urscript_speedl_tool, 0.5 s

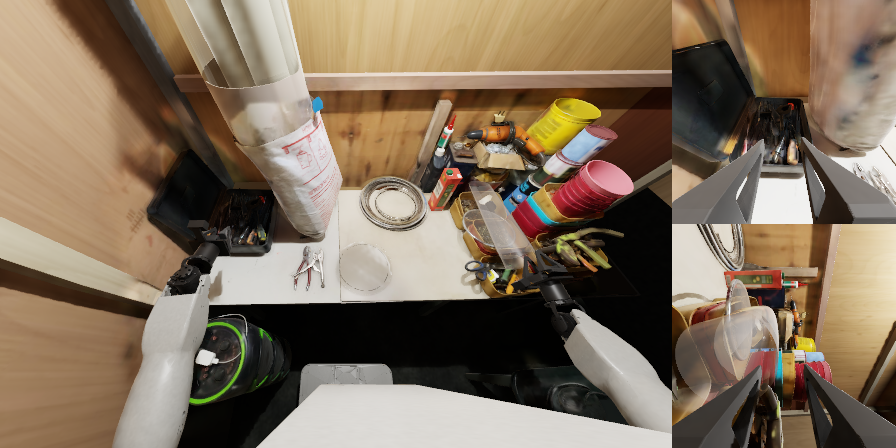R 666 656 314, -6 -4 100, 0 -100 -4, 50. L -384 604 386, -3 31 95, 100 0 3, 44. Base. Head 0 56. Camera 872, 0 83 56, 100 0 0

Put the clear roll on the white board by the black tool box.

speedl(in_tool([-0.005, -0.006, 0.085, 0.02, 0.01, -0.02]), a=5) # right
rq_move(114) # right
speedl(in_tool([0.000, 0.000, 0.000, 0.00, 0.00, 0.00]), a=5) # left
rq_move(129) # left
set_base([0.000, 0.000, 0.000])
set_head([0.00, 0.00])
